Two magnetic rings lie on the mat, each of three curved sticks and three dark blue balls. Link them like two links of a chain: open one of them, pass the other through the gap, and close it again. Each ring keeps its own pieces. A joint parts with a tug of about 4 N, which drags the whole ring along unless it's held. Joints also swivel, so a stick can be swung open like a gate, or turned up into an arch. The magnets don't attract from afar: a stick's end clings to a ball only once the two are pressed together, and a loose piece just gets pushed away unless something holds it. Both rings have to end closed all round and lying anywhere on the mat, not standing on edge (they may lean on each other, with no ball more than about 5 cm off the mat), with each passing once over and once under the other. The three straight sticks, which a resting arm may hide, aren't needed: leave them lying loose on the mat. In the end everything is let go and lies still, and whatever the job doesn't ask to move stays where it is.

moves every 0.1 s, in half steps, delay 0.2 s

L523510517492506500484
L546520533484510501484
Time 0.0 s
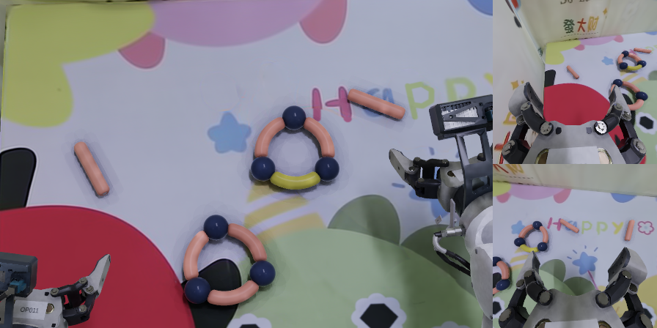C571 R557725337482557580598503520127e574722216 L441720303510530595599500490126e428692167

L557518545484514501489
L559518547484514499482
L559520547482514501483
L559518545484514501489
L559516545484514499482
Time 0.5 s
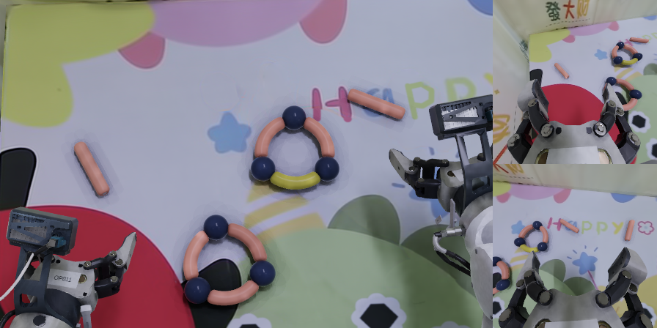C571 R557725337482557580598503520127e574722216 L451725311518544588598498481101e427701178

L559520545482512499484
L559518547484512501489
L561518547484514501482
L561520547482514499483
L559518545482512499489
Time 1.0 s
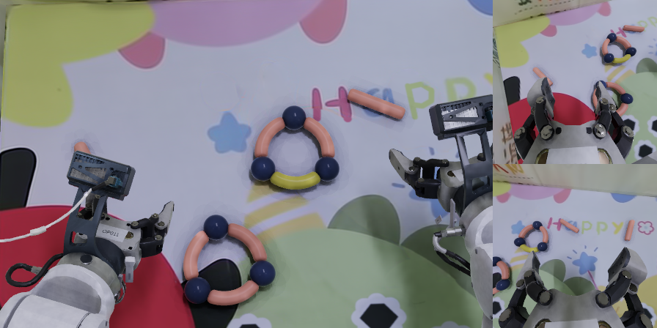C571 R557725337482557580598503520127e574722216 L465731321526558577596495471077e429709199

L557518545482514501482
L559520545482514501483
L557520547482512501489
L559520545482514501491
L557520545482514501493
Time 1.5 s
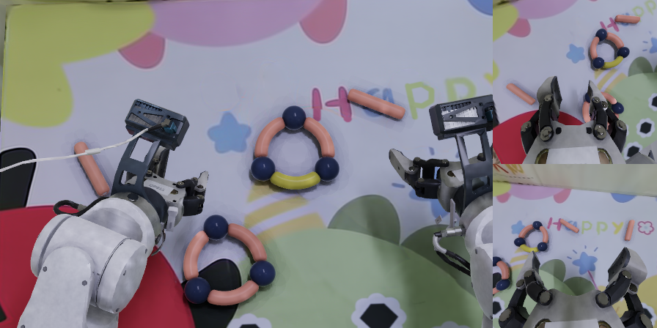C571 R557725337482557580598503520127e574722216 L479737332534570563592489462049e435712220

L552520541484512501495
L536512526490508501500
L527510520490506501500
L527512520490506501500
L527508520492506500500
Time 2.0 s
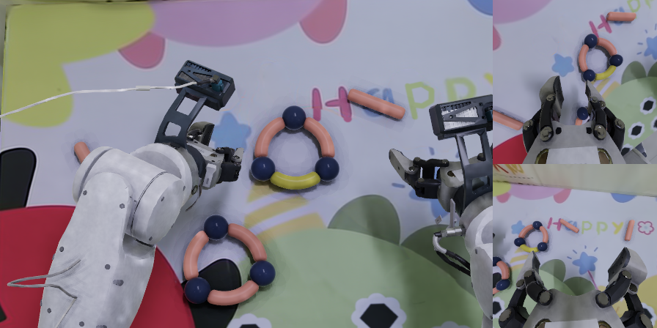C571 R557725337482557580598503520127e574722216 L491742341539578549588484455042e442709237

L523508515492506500500
L519508513494504500500
L515506511496504500500e497488524
L512504507496504500500e493488522
L507504510
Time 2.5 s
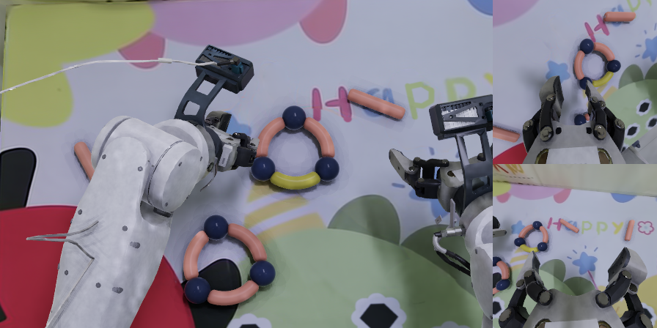C571 R557725337482557580598503520127e574722216 L496744344541581542586481453042e445706245

L509506510496502502500
L513504509
L510500505
L504500502
hold
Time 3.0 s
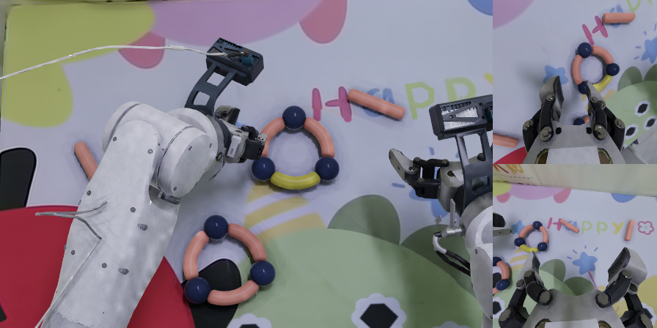C571 R557725337482557580598503520127e574722216 L499745347541582539585480452042e445703250

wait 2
L512520505490504505494
L525542511482506509494
L529546512482506509495
L523544513486506509500
L515534511492504504500
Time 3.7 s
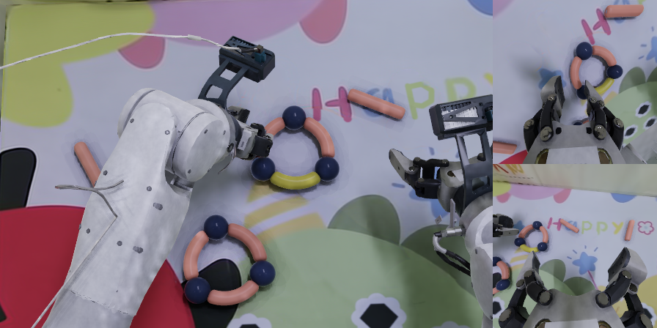C571 R557725337482557580598503520127e574722216 L503751348539587531585479451036e449699255

L510524507
L504514504
L502504500e492496506
L500500500500500500464e490498505
L494500502500500502464
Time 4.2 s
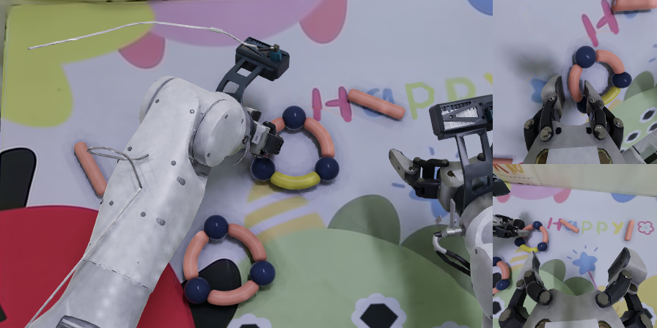C571 R557725337482557580598503520127e574722216 L505757350538588527584479450036e452695261

L496500502500500502476
L498500500500500502481
L500500500500500500481
L500500500500500500481
R484498505491492511489 L500488500
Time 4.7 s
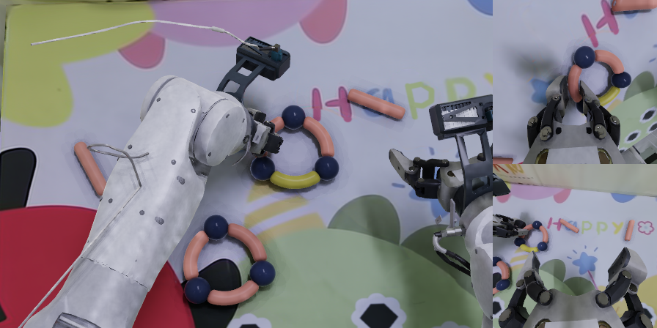C571 R557725337482557580598503520127e574722217 L505757350538589527584479450019e451695261

R469496510479486519489 L500478500
R471490518477484521483 L492464500504514502490
R467490520477484523489 L482458501506528504490
R467496518477484523483e528488569 L476462505508534504490
R463498518477484523488e540482564 L478470507508534504490
R467506516475484521482 L478486503506534506490e469478522
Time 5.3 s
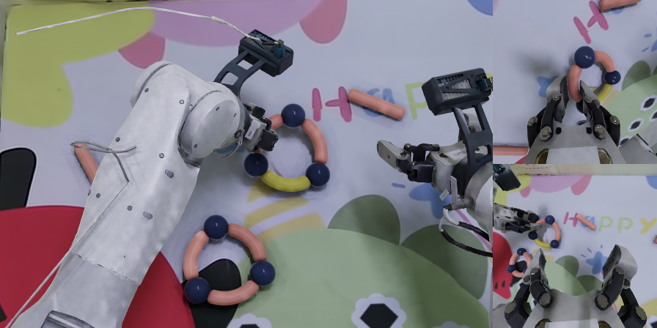C571 R548725339460565565592525531105e574721230 L503750349540589523577482439019e448694263

R461508514475482523488 L478494503506534506490e471478524
R459512514475482523483e523478555 L474500505508534506490
R457516515475484523489e529474552 L478500503506534504490
R459526514475484519483 L480500503506534506490
R451528511475482521488 L480500503506532506490
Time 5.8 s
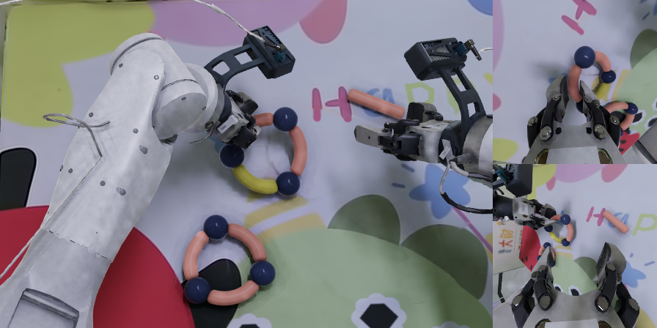C571 R537727342437565542577552536079e579716245 L498747350543589516554488416019e442689268

R445530511475482523483e503474552 L482500503506534504490
R445532511475482523489e505470554 L480502503506534504490e481466525
R454538509475484517494 L482500503506530506490e481464525
R458532508479486517500 L478502503506526508490
R460524506483488515500 L486502503504522504490
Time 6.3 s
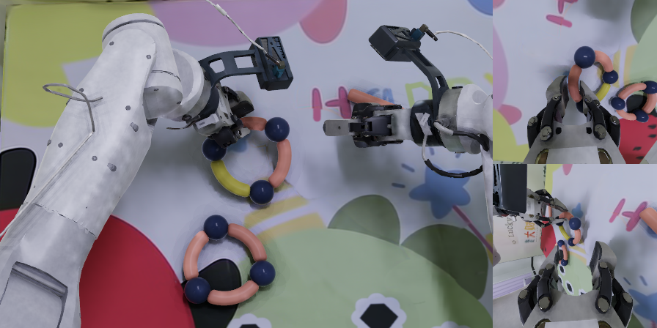C571 R525734344420557517559573533056e580710257 L495747350545589507526495403019e440682273

R480514505490494509500e515478525 L484504503502512506490
R482510503492496506500e521478521 L478506503505510510490
R490520501492494502500 L490502501502510504490
R482518501492494504500 L490502501502512504490
R484510503494496506500 L486502503502510506490
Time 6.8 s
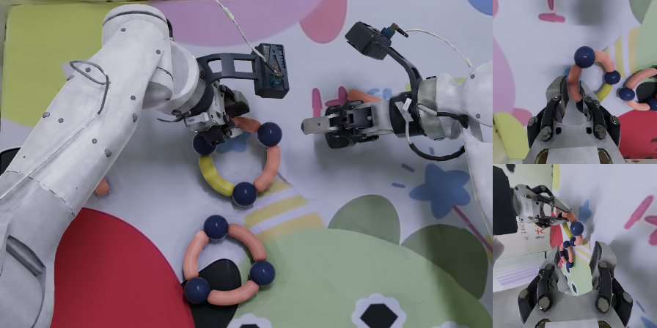C571 R517739345413549503548583528056e579704266 L494747350545589503510498401019e436672278

R486506501494496506500e509480520 L486504503502508506490
R486508501494496504500e513476521 L488502503502506504490
R494516502494496498500 L490502503502506504490
R492512502494496502500 L494502500502508502490
R490504501 L494502500502506502490
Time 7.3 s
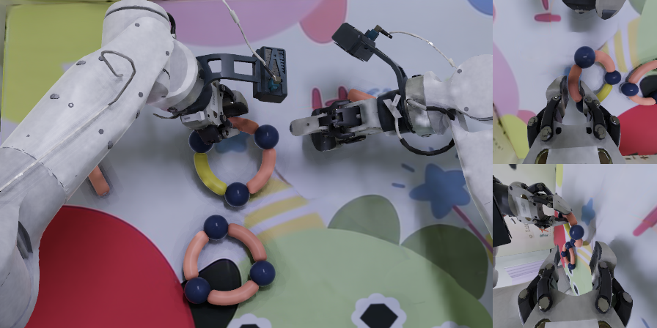C571 R514741345411545498543586526056e579701270 L493747350543590501504500400019e436665281

R494502500 L494502500
Re508494504
Re510494503
R504504500
hold
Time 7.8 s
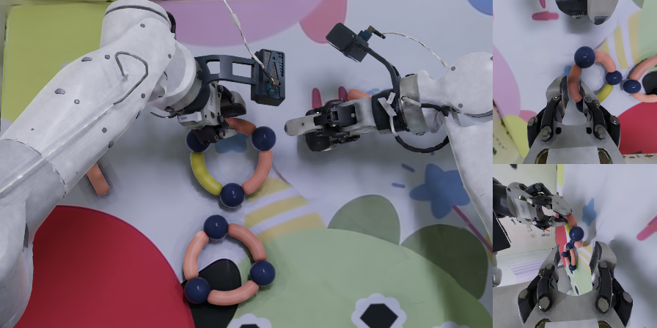C571 R512742345410544496541588525056e578699272 L492747350543590501501500400019e436663282

hold
hold
hold
hold
hold
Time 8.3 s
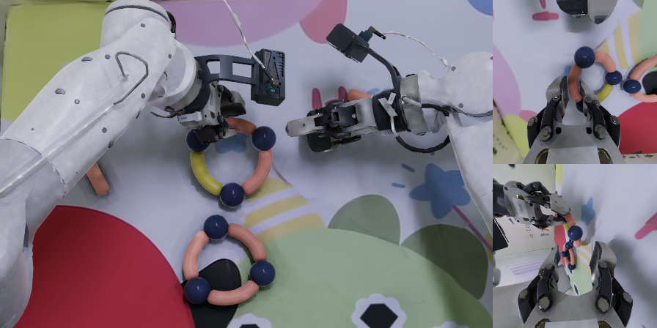C571 R512742345410544496542587525056e578698272 L492747350543590501501501400019e436663282

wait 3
R480508499500500500495
R458518496500500500495
R446522493
R450522493 Le506488504
R464518496 Le506486506
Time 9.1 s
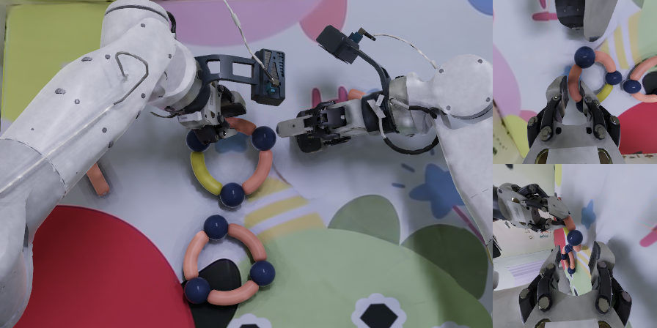C571 R508744346410544497542587525052e576698273 L492747350543590501501501400019e436662282

R472512496 L494502500
R484506499e500492506
R492502498e506492506 L504500498
R502506498500498498460
R502502498500500500460
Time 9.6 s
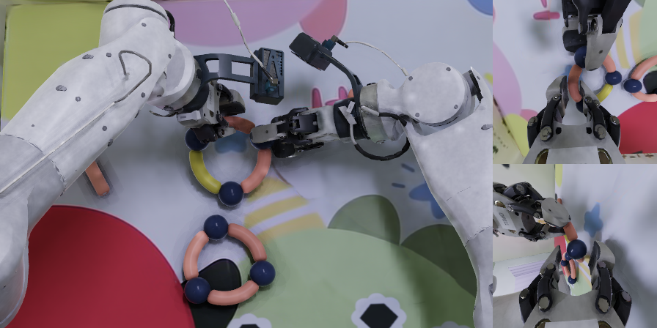C571 R500747345410544496541588525051e572698274 L492747350542591501501501400019e436661283

R500500498500500500462
R498500498500500500466
R498500498500500500466
R498500498500500500466
R510500491
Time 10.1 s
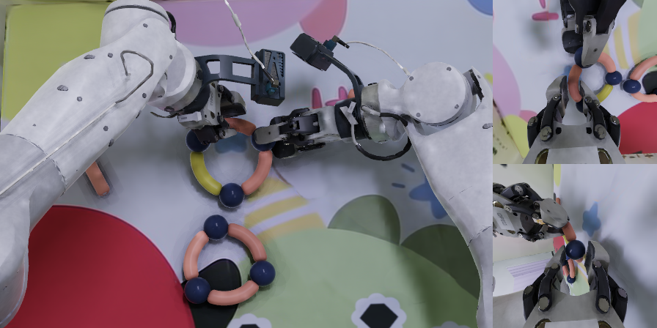C571 R501748345410544497542587525035e573698274 L492747350543591501501500400019e437661283

R519500487
R519508489502502494490 L500496508498486502490
R514514493501504486490 L497492516496472504490
R508512496503506484490 L503488512496468502490
R506512496505506486490 L505488510496468500490
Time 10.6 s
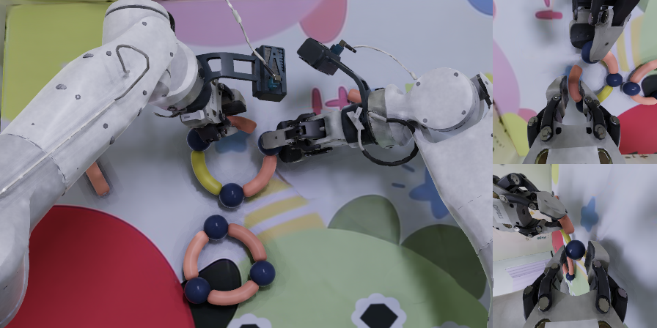C571 R504748343411546498544586525035e577700271 L492747351542591503508500400019e436661283

R508514494505506486490e531504486 L504490508496470500490
R508514494503506484490e529500488 L504490508496468500490
R510516493505504482490 L504490506496468500490
R506512496505506484490 L502492504496470502490
R508512496503506486490 L502492502496470502490
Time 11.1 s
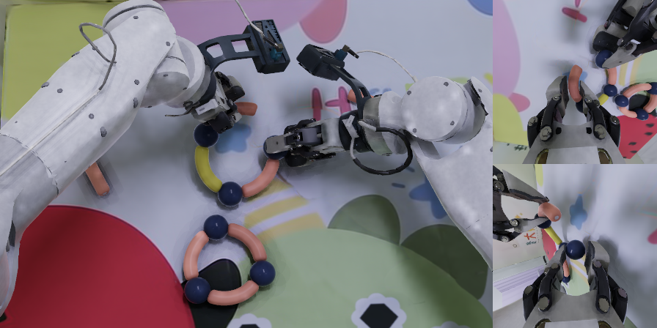C571 R506751343419558505557578524035e582701268 L493744355538592513538497408019e433660283

R508512496503506486490 L502492502496468500490
R504510498503504490514 L502496500496482498490
R500504496502500496512 L502500496
R502502498500500500511 L502502496
L502502496
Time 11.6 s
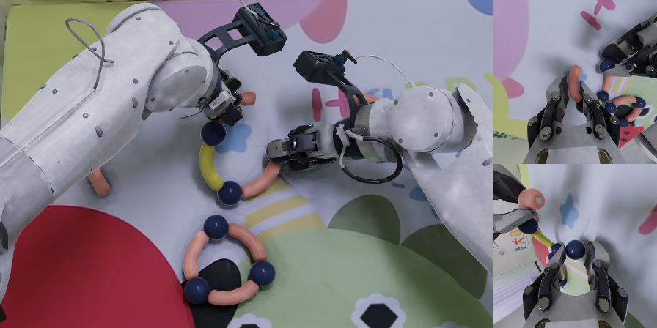C571 R507753343426566510566571524040e585702266 L493742356533593518558495419019e431660282

L502502496
L502502496
L502502496
hold
hold
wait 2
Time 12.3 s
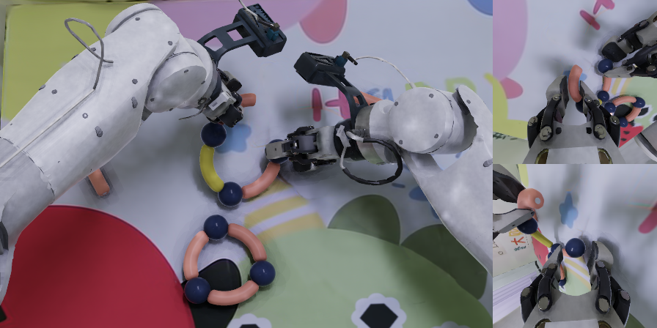C571 R507754342426566510567571524046e586702265 L493742355533593518558495419019e431660282

R516476497
R532454496
R535456474506494496500
R527470448510490493500
R522478431510486491500
R513488455506492494500
R509486455508490494500
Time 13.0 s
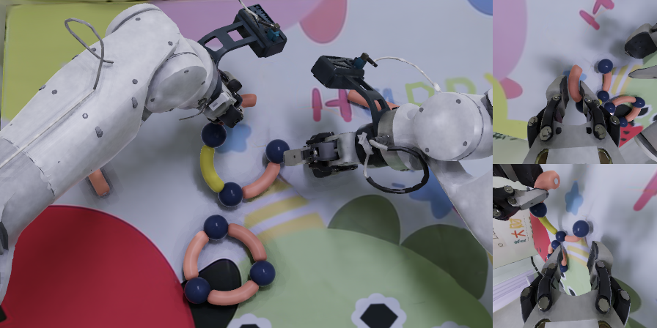C571 R514746335427568510567568529046e594702261 L493742355533593518558495419019e431660282

R511484441512486491500
R511486443512488491500
R497494442511486489500
R488498439513482487500
R471504442513480489500
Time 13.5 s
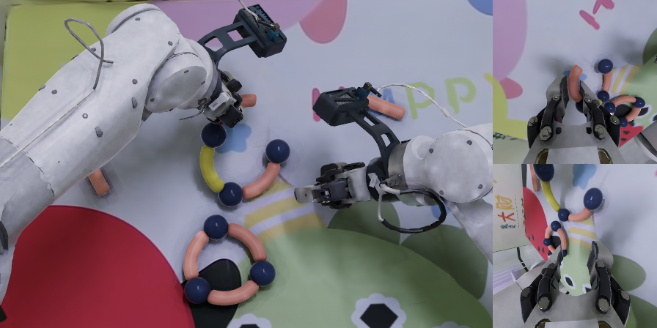C571 R517742323432572509569560541046e603701254 L493742355533593518558495419019e431660282

R463510454511482489500
R466512466510486491500
R469508478508490496500
R471508488506492496500
R473506490504494496500
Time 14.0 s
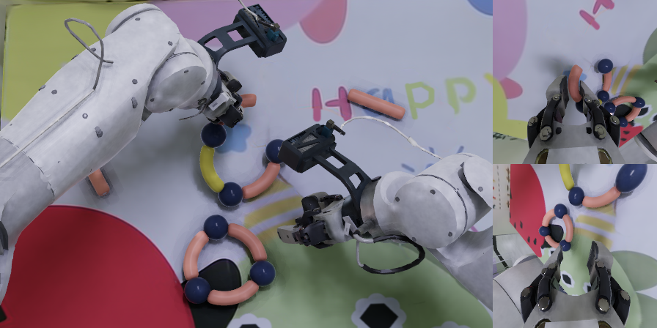C571 R510744312438578508567548557046e604701253 L493742355533593518558495419019e431660282

R479506491504494498500
R484506493504496498500
R484504493504496498500
R484502493e497494512
R484502495502496498500e497494512
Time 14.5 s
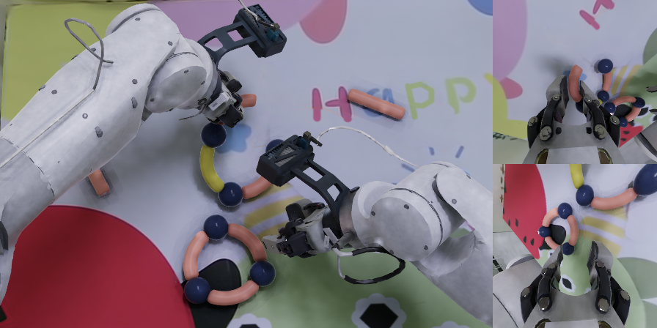C571 R506746310439579508566544560046e602702254 L493742355533593518558495419019e431660282

R490504497502496496500
R492502498
hold
hold
hold
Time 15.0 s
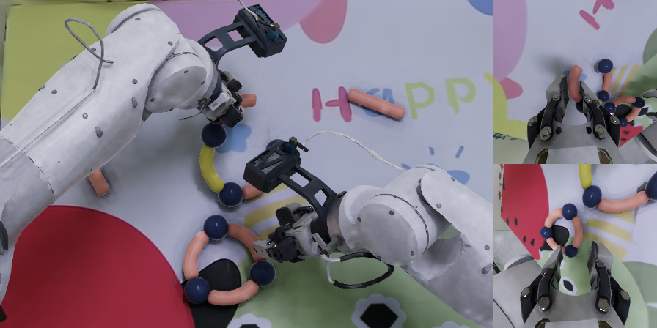C571 R503746309440580508565543563046e600702256 L493742355533593518558495419019e431660282

R488520503505500490489
R478540505511502479489
R470544500509502479493
R472542500507502484500
R480532501504500492500
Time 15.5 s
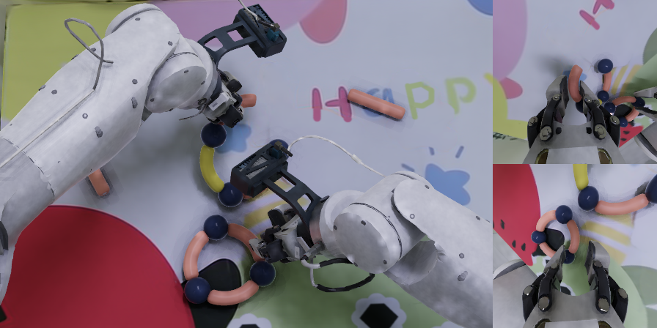C571 R501751310448585513570533563036e597703257 L493742355533593518558495419019e431660282

R486524501
R494512502
R498504500
R498500500500500500464
R498500500500500500465
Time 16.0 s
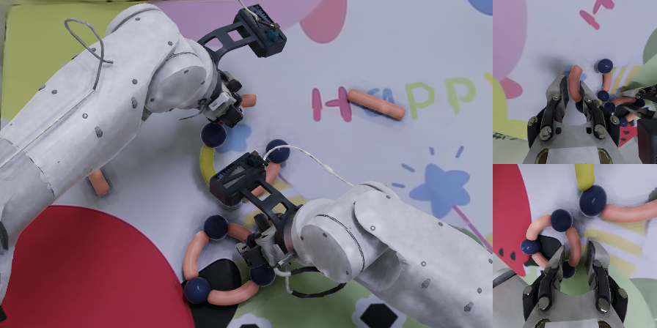C571 R498757311453587515572528564036e592704259 L493742355533593518558495419019e431660282

R500500500500500500478
R500500500500500500480
R500500500500500500480
R500500500500500500480
R508494498500502500490
R516488497498506500490
R540478496496514502490
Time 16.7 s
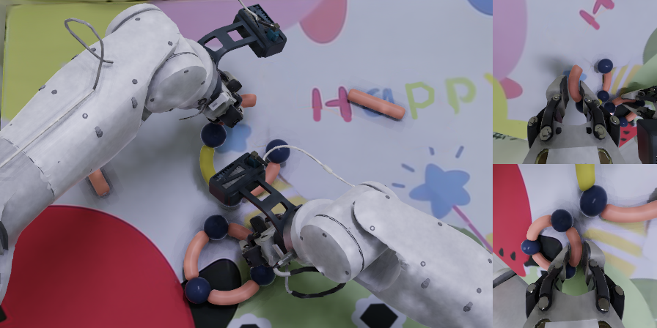C571 R498757311453587515572528564021e593704259 L493742355533593518558495419019e431660282

R560474495494522504490
R560476495494520504490
R558472497496520504490
R560466501494524504490
R554470503496520504490
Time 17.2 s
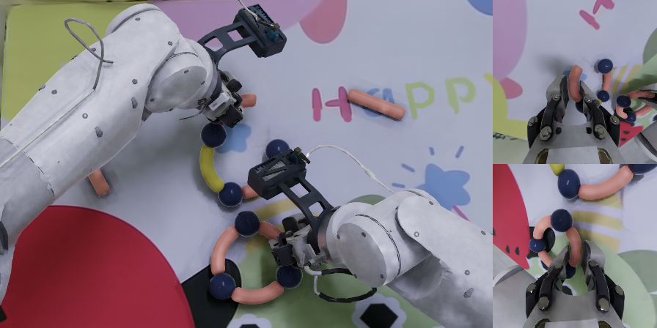C571 R509752309453587518580532551021e601702254 L493742355533593518558495419019e431660282

R553468513496522504490
R559468519494526504490
R545474519496520504490
R544488528494520504490
R548496541492526504490
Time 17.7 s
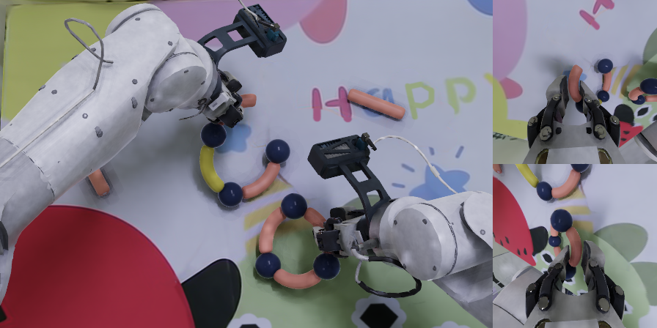C571 R522745312455586523587537533021e610699248 L493742355533593518558495419019e431660282

R540500536496522502490
R530500540496520502490
R533500552492522504490
R531498552496520504490
R525496557496520504490
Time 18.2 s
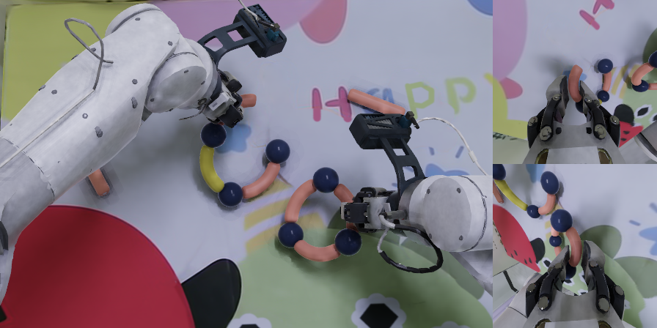C571 R532744322457586527590542512021e611698248 L493742355533593518558495419019e431660282

R520498563494522504490
R522496567496522504490
R512496539498512502490
R510496533498508502490
R508496536498510502490
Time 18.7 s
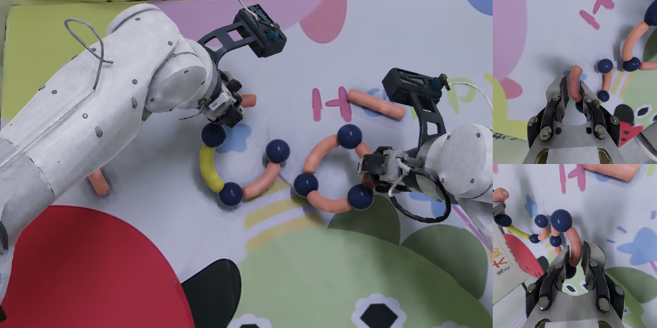C571 R537744334459586531590544497021e607699252 L493742355533593518558495419019e431660282

R508496536498510502490
R506496530498508502490
R505496526498508502490
R505498520498506502490
R505496518
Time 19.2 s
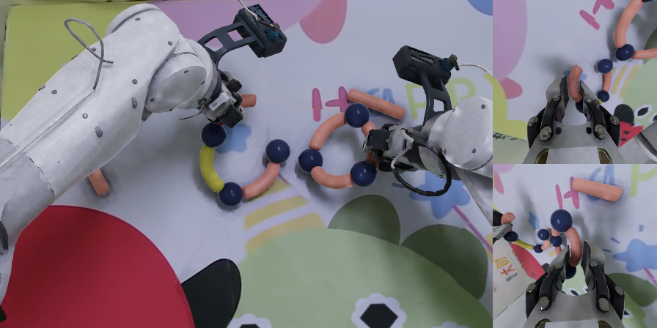C571 R539744341460586532589545489021e604699256 L493742355533593518558495419019e431660282

R503496516500504500490
R503496516500506500490e486506505
R503498516
R501498510
R500498506
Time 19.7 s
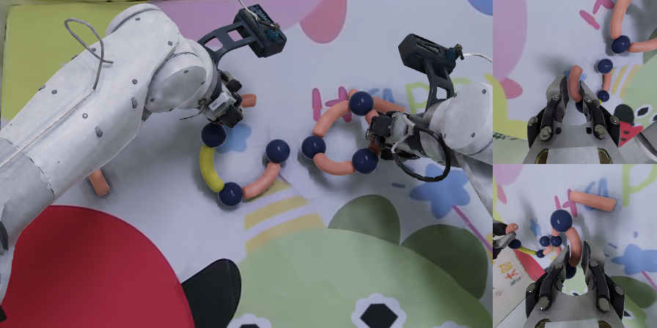C571 R540744345461586533588545485021e602699258 L493742355533593518558495419019e431660282

R500496504
hold
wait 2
R498490502500504504490
R496482504500508506490
R484468503500504508490
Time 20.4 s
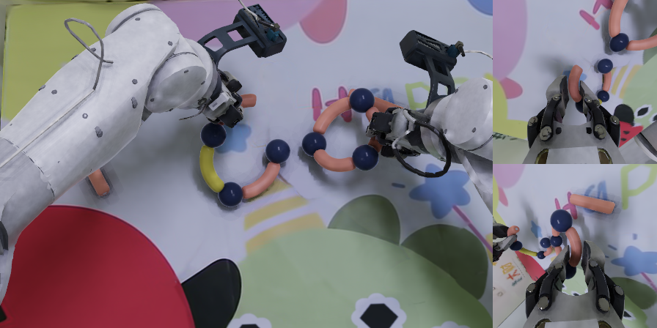C571 R540743346461586533588546484021e601699259 L493742355533593518558495419019e431660282

R472458502501500510490
R452458503500500506490
R438462502498500502490
R450476499
R450494497498496498490
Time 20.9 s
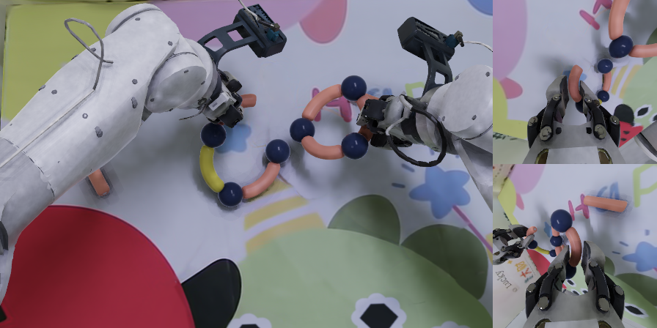C571 R534736347458584534584550481021e599699261 L493742355533593518558495419019e431660282

R440510493
R439510489496498498490
R454528493496498494490
R458546496496498492490
R468536494496498494490
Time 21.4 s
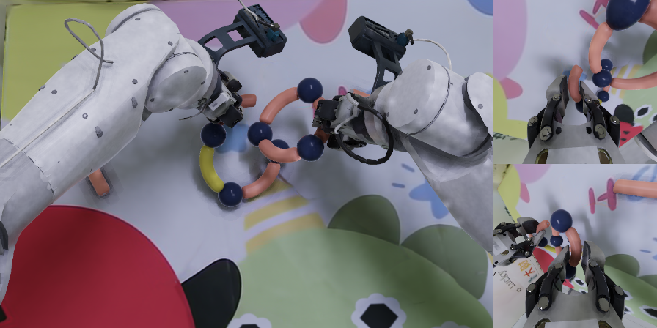C571 R521735346458586531585548481021e591699266 L493742355533593518558495419019e431660282

R484532493498500494490
R492538496500502492490
R503548480497500486490
R520548469495498482490
R519546475497498482490e495512488
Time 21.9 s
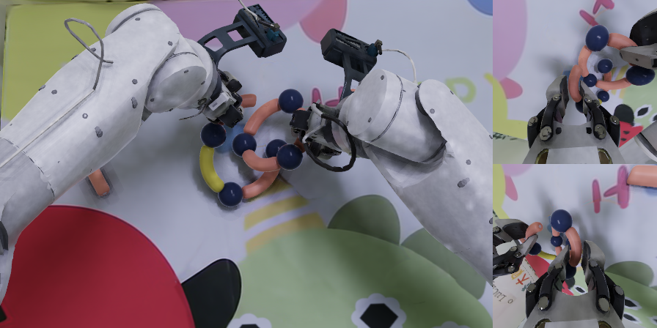C571 R515745345464589529589542480021e586701267 L493742355533593518558495419019e431660282

R509548483497500484490e481516491
R495532488498500494514
R500514494498500498510
R500504498500500498508
R500504498
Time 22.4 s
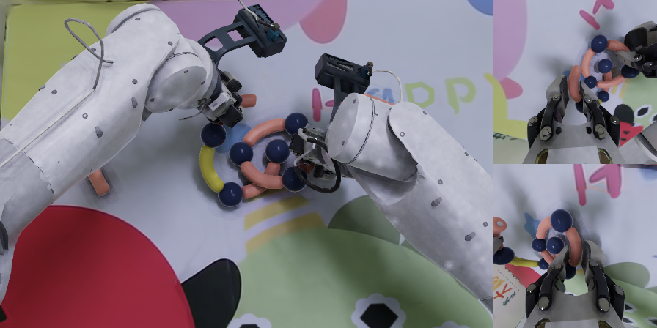C571 R518753341475593528593532480026e584703266 L493742355533593518558495419019e431660282

hold
hold
R504490494
R506480492
R520456491502498500500
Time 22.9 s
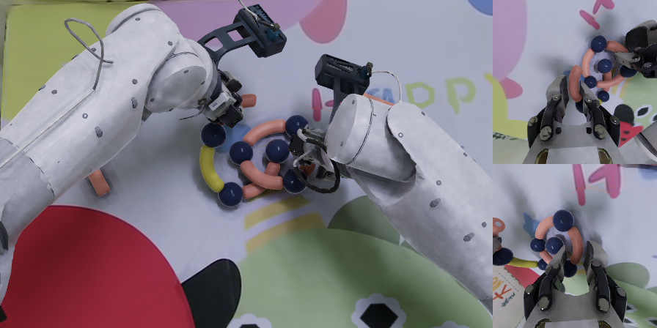C571 R518753341475593528593531480030e585702266 L493742355533593518558495419019e431660282

R529440488504496500500
R524452495
R532462496506494504500 L504500498507508510490
R548458497508488504500 L510498495513516517490
R552460501508490502500e556476491 L516496493511516515490
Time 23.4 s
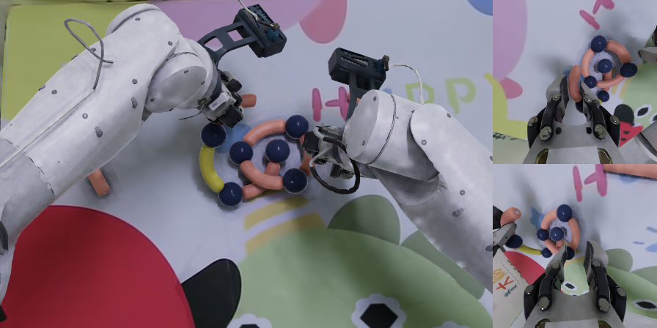C571 R523743338473592529593532485030e591700264 L492743356531593519557498418019e431659282

R550460501508488502508e555472489 L516496491511516515490
R556456501510486499508 L512498491513518519490
R554458503510488501505 L516496491511518517490
R554460501510488501505 L516496491511518515490
R558460499510488501500e557466475 L512498491513518517490
